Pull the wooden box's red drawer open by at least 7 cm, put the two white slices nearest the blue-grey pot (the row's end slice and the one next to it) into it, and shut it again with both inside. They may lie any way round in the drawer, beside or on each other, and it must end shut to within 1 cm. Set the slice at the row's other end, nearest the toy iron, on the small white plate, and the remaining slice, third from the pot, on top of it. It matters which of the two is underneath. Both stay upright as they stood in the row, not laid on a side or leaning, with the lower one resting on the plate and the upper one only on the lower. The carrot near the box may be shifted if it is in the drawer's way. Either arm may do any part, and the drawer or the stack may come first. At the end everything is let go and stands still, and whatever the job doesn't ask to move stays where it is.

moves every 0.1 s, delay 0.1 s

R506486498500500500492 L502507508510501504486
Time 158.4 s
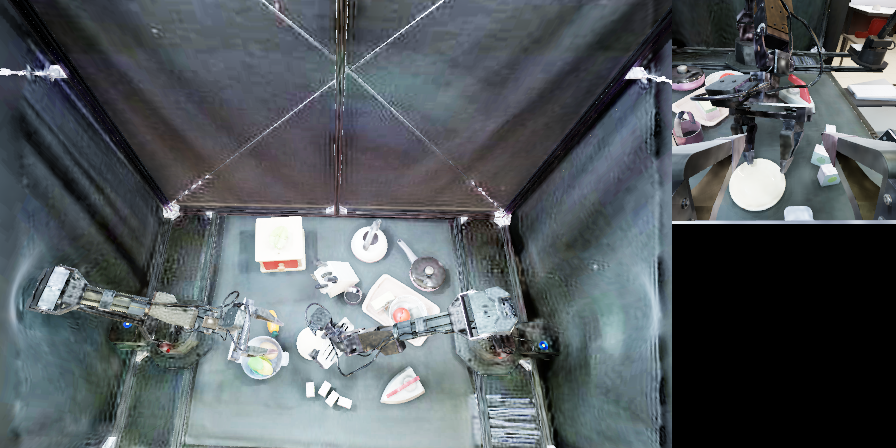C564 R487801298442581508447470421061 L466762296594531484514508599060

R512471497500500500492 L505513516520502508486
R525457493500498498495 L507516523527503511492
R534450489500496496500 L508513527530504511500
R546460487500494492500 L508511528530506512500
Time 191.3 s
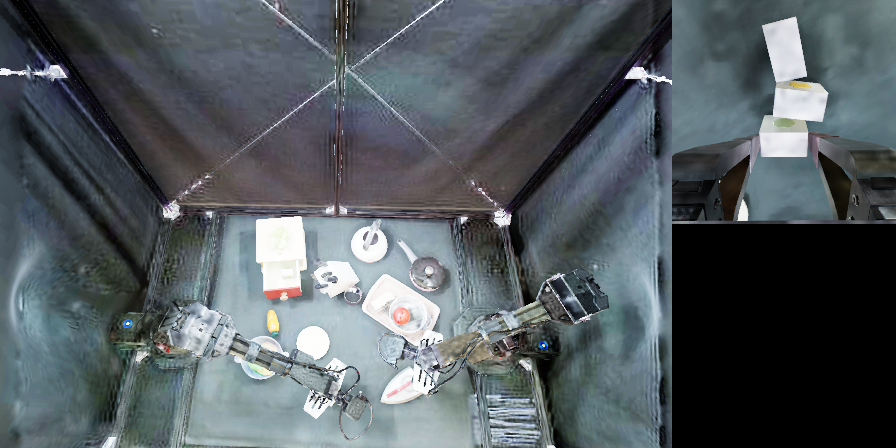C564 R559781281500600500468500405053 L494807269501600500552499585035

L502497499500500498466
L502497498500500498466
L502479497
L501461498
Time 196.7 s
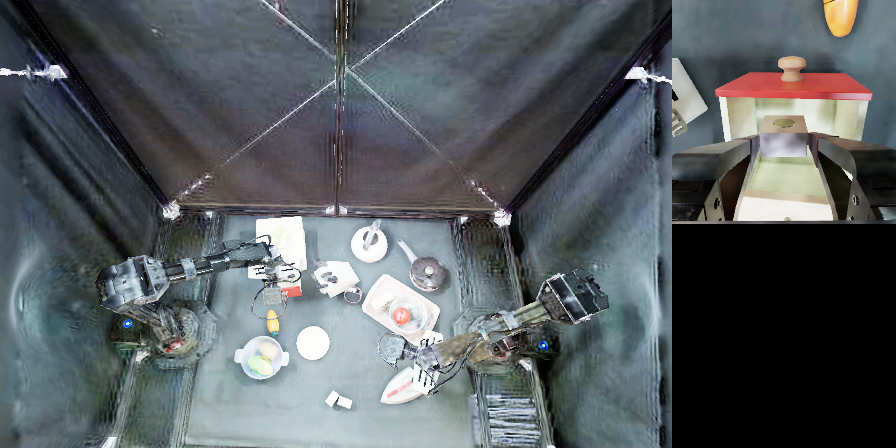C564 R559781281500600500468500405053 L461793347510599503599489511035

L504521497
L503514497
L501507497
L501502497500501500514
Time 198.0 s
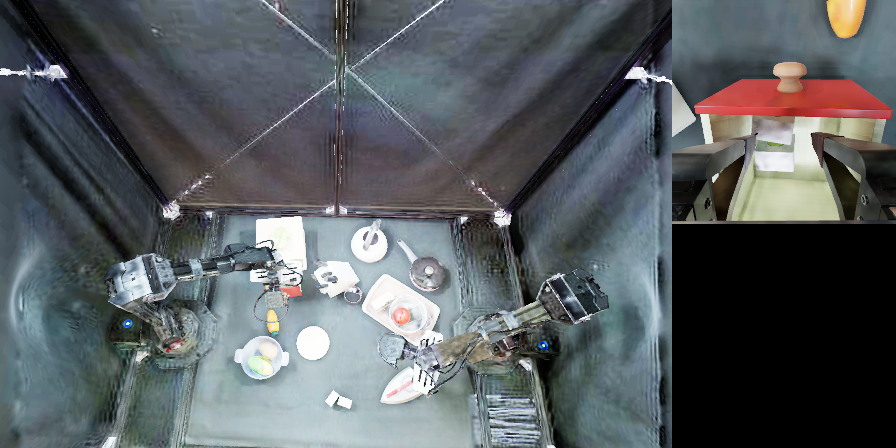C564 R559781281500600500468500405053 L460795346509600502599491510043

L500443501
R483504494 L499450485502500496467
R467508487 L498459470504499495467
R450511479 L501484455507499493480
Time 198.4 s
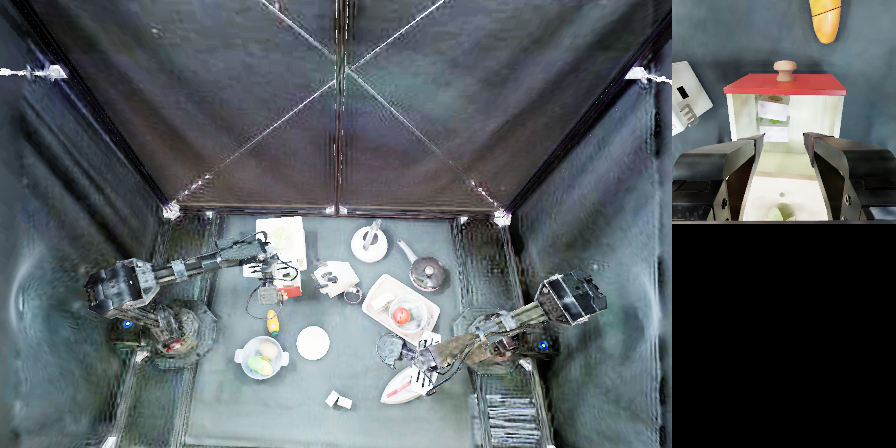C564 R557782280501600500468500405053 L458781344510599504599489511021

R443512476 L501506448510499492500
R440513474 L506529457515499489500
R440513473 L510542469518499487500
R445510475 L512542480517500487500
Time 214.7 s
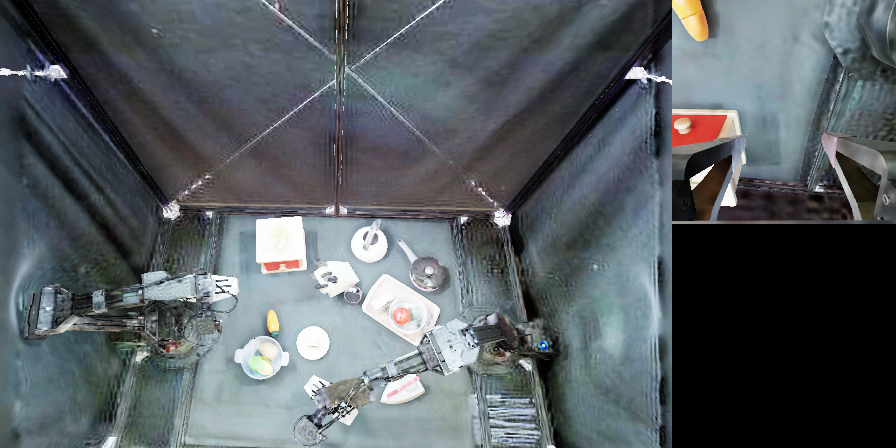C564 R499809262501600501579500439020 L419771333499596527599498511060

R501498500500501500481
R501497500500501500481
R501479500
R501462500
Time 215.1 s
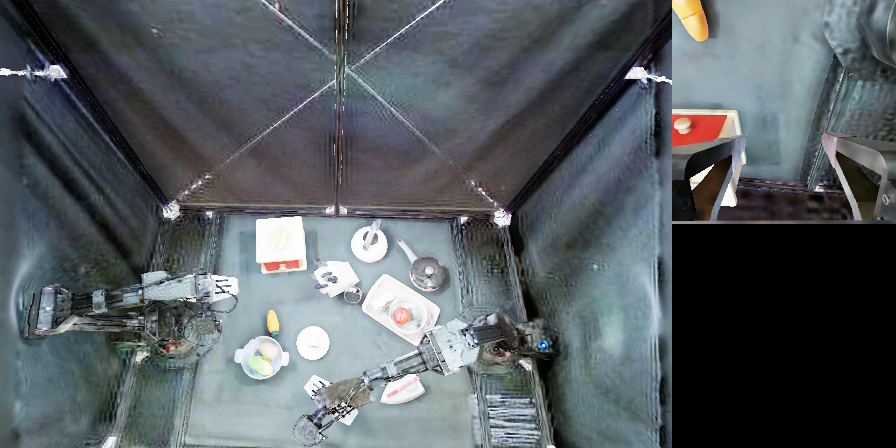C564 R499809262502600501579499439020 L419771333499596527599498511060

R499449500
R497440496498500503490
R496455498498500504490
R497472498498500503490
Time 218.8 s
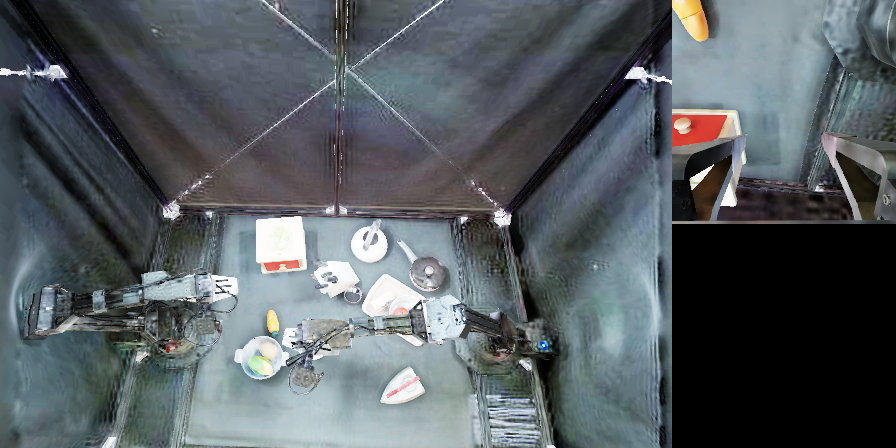C564 R485790298502600501598498482020 L419771333499596527599498511060

R496520506
R499520501
R501518500
R501513499
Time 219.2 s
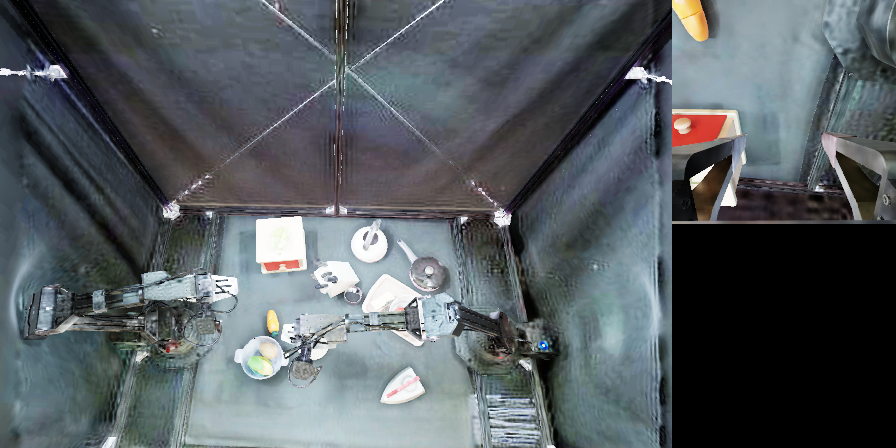C564 R484798301501600501599499484020 L419771333499596527599498511060

R501507501
hold
R502501500499500500527
R502501499499500500527
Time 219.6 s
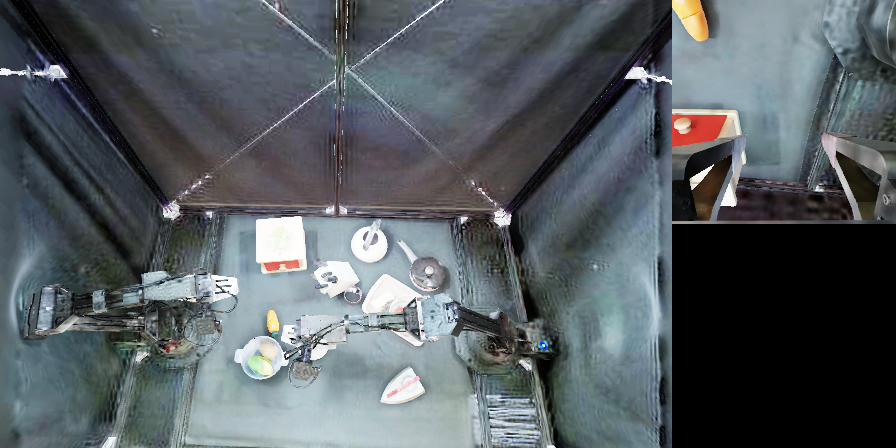C564 R483800301500600501599500484025 L419771333499596527599498511060

R502500500499500500521
R501498500
R501497500
R501496500
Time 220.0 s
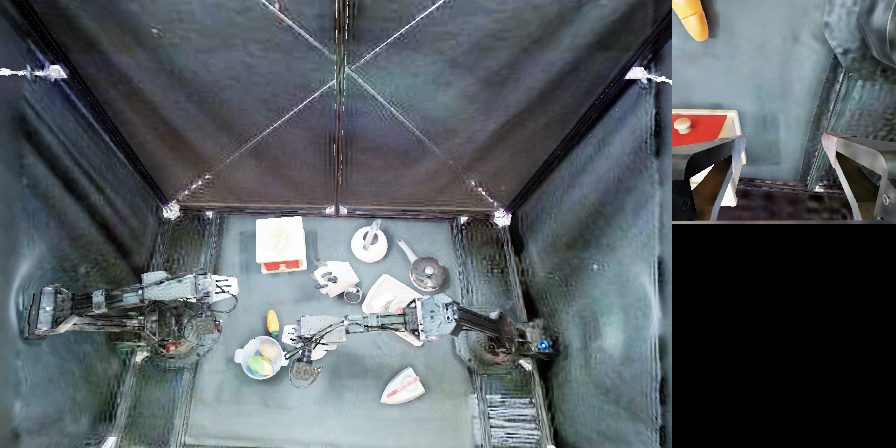C564 R484801301501600501599499484046 L419771333499596527599498511060

R501496499
R501481499
R502467500
R501452499
R500444500
R519445500499499504515
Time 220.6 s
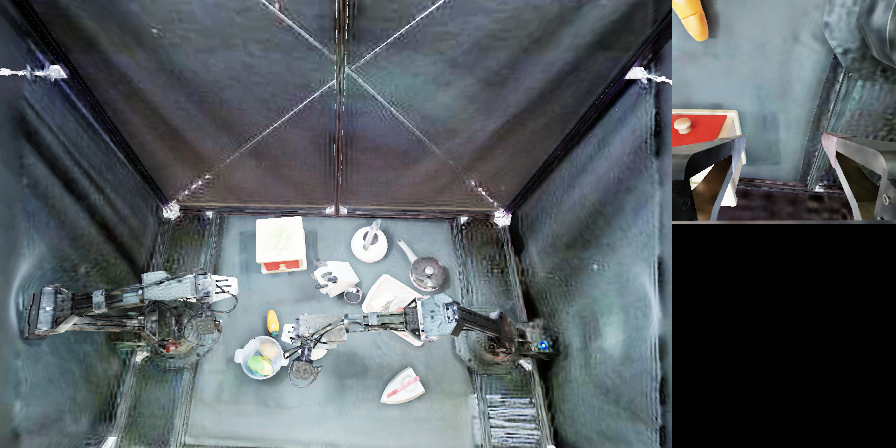C564 R485793301504600501599496484046 L419771333499596527599498511060

R538452501499499504515
R555463500499500503508
R564471501
R568477501
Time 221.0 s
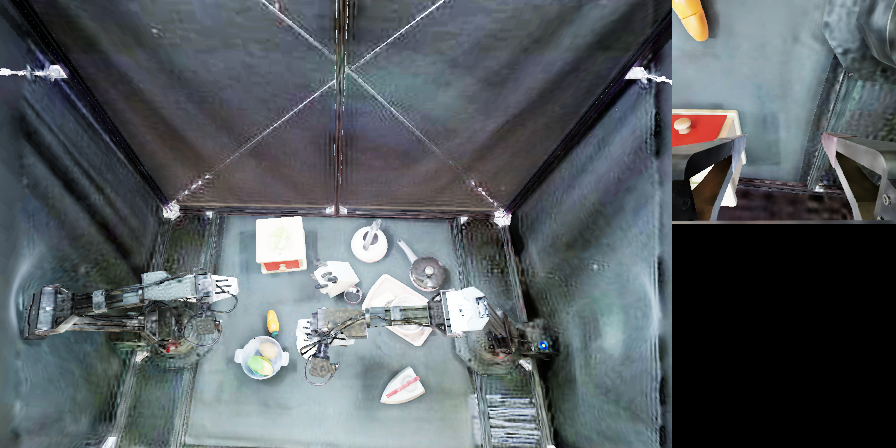C564 R501781301502600501599498485060 L419771333499596527599498511060

R570480501
R564482500
R559485501
R537490500
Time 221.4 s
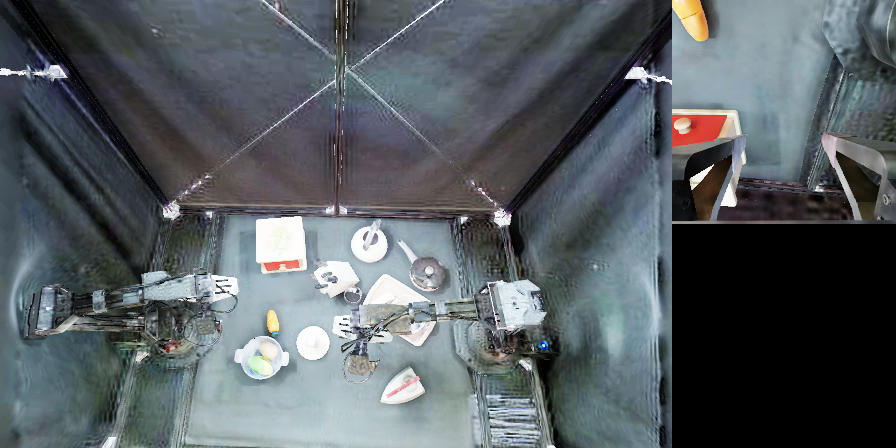C564 R520775302501600501599499485060 L419771333499596527599498511060

R518495500
R506500499
R503500499
R503499499
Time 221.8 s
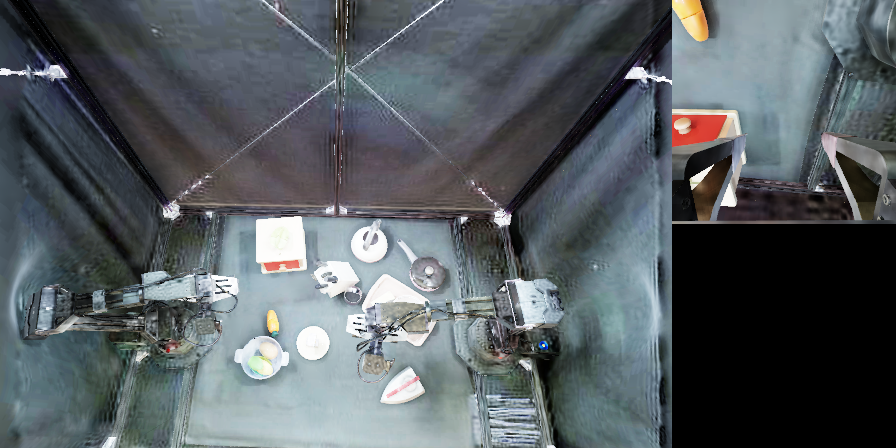C564 R527774302501600500599499485060 L419771333499596527599498511060

R503498499
R503499499
R503499499
R503500500
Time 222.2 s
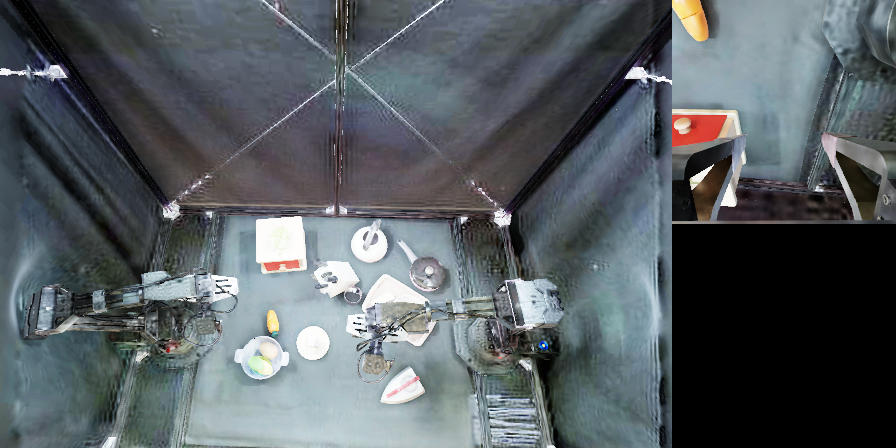C564 R527774302501600501599499485060 L419771333499596527599498511060

R502499499
R502498499
R503498500
R503499499
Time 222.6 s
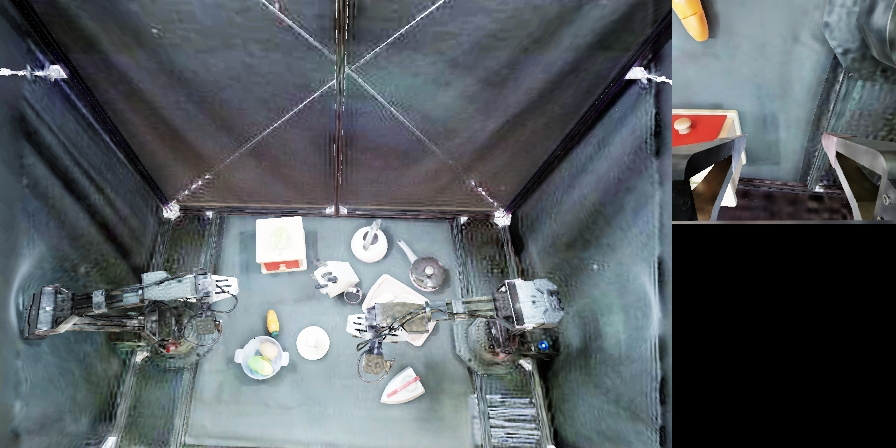C564 R527774302501600501599499485060 L419771333499596527599498511060

R503499499
R503499499
R502498500
R502498499
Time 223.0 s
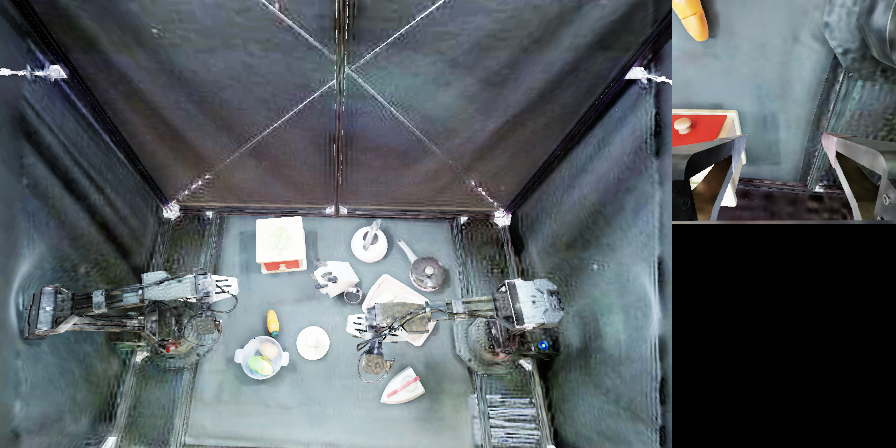C564 R527774302501600501599499485060 L419771333499596527599498511060

R503498499
R502498498
R503499499
R503499499
R503498499
R503499499
R503498500
R502499500
R503498499
R502498499
R502498499
R502498499
R503498499
R503499499
R502498499
R503499499
R502498499
R502498500
done
